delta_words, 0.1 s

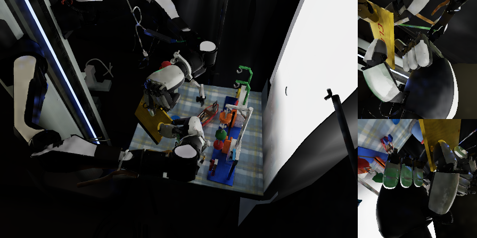R -46 600 436, -67 -3 74, -64 -48 -60, 6, tips 50 93 66, 58 70 74, 27 85 -4, 45 78 -12, 57 81 -32. L -64 575 468, -54 84 -6, -65 -47 -59, 20, tips 37 -96 72, 40 -53 78, 18 -76 6, 34 -76 -8, 48 -75 -21. Camera 815, 0 79 61, 100 0 0

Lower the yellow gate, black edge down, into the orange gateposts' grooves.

R left 1 away 1 tipaway 0 close 6t500500500i500500500r500500500 L right 0 close 20t500507498i499493497
